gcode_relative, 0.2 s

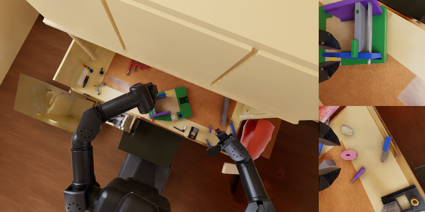R 508 -356 75, 23 -11 -97, 48 88 1, 43. L 577 129 135, 15 -22 -96, 81 59 -1, 23. Camera 413 46 1126, 11 4 -99, 38 -93 0

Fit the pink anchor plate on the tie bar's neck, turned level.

T1 G91 G1 X1.0 Y-1.1 Z-2.1 A0.0 B0.0 C0.0 S44.3
T2 G91 G1 X0.0 Y0.0 Z0.0 A0.0 B0.0 C0.0 S23.5
